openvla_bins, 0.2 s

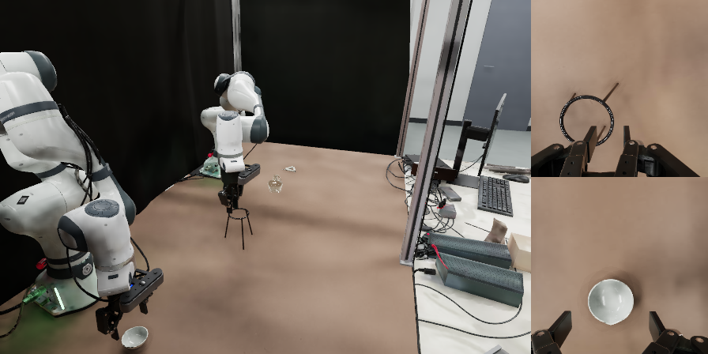R -352 387 862, 1 92 39, -47 35 -81, 88. L -123 115 1230, 0 92 40, -47 35 -81, 36. Camera 767, 0 -92 -40

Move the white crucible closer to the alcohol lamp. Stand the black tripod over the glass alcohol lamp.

129 135 131 128 128 128 255 129 135 131 128 128 128 104
